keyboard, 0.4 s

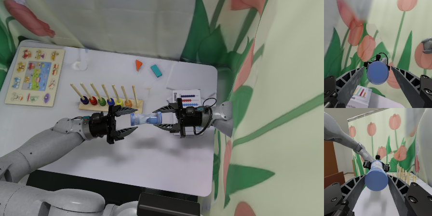R -20 834 241, -99 -10 -5, -6 9 99, 43. L -89 826 234, 95 -26 14, 7 -26 -96, 66. Camera 1092, 0 95 32, 100 0 0

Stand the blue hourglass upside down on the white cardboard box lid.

R> d9 f2 w2 l1 x43 L> a11 f3 s2
